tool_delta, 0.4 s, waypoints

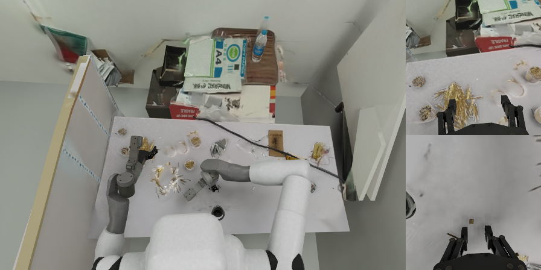R 44 1226 245, 0 100 -1, -62 0 78, 27. L -246 1055 385, 11 59 80, 99 -1 -13, 72. Camera 1253, 1 92 39, 100 -1 0

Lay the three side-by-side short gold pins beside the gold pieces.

R434559493499499444502
